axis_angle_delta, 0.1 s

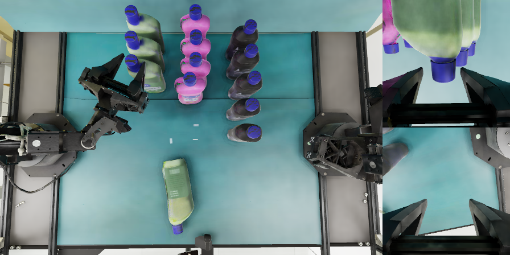R -29 -295 241, 0 0 -100, -27 -96 0, 55. L 191 140 213, 90 -38 -23, 39 92 1, 50. Camera -2 3 701, 8 -1 -100, 0 -100 1

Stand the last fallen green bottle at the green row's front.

right position: 0.0 0.0 0.0; rotation: 0.48 0.15 -0.86 0.1
left position: -0.3 0.2 0.0; rotation: 0.53 0.84 0.08 0.6; gripper: 5.5
